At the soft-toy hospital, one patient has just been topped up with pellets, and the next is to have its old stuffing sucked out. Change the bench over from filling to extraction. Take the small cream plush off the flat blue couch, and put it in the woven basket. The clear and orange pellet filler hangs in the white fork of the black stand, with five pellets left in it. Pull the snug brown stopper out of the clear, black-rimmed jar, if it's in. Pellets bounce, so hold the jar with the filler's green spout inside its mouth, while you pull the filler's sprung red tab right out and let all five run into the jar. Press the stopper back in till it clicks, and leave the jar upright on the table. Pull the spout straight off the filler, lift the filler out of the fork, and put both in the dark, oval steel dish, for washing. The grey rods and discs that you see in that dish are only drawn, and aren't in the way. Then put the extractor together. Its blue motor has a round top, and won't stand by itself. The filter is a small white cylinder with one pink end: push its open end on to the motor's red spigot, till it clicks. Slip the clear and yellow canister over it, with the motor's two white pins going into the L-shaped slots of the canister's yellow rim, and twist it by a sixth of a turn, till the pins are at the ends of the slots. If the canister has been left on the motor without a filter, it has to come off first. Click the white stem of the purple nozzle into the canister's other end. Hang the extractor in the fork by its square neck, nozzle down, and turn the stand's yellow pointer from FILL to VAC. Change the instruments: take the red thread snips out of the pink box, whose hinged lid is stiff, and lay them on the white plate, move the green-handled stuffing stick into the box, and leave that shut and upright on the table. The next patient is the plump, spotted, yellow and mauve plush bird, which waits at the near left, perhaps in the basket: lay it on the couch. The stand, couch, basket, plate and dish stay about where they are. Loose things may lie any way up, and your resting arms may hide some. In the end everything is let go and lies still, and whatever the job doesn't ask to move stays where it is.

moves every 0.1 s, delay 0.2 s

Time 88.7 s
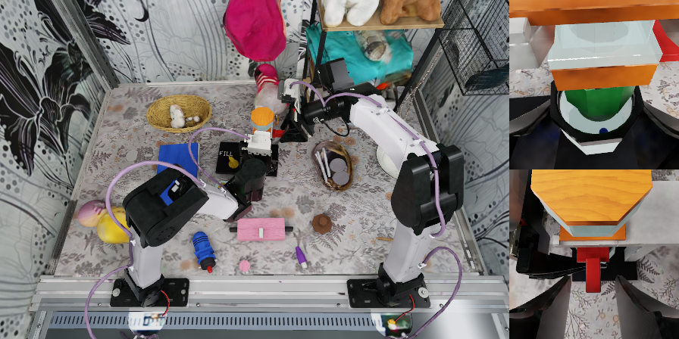C560 R515671375414551508509501600040 L504689381517505598599499483056

R499499502
R498499502
R499499502
R499499502
R499499502
R498499502
R498499502
R499499502
R499499502
R509488501 L500509500
R519477500 L500518500
R521476500 L500520501
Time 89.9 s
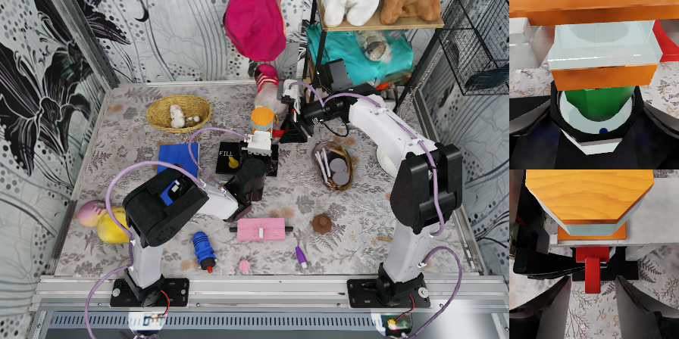C560 R514671375414551507509501600040 L504689381517505598599499483056

R526474497 L498520488
R531474493 L496515475
R523479491497498500500 L498508460500502499490
R515485490498498501500 L499509449499503500490
